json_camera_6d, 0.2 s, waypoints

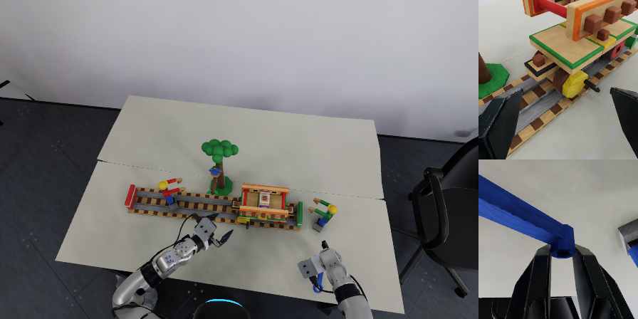R 290 323 989, 23 22 95, -41 -86 30, 15. L -53 213 988, 69 -40 60, 68 64 -36, 70. Camera 1073, 1 -49 -87
{"right": {"position": [0.290, 0.323, 0.989], "rotation": [-0.884, 0.454, 0.109, -0.406, -0.863, 0.301], "gripper": 0.015}, "left": {"position": [-0.053, 0.213, 0.988], "rotation": [0.243, -0.659, -0.712, 0.683, 0.637, -0.357], "gripper": 0.070}}

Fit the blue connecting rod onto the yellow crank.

{"right": {"position": [0.269, 0.317, 0.988], "rotation": [-0.963, 0.261, 0.061, -0.238, -0.938, 0.252], "gripper": 0.000}, "left": {"position": [-0.057, 0.216, 0.989], "rotation": [0.260, -0.687, -0.679, 0.714, 0.610, -0.343], "gripper": 0.070}}
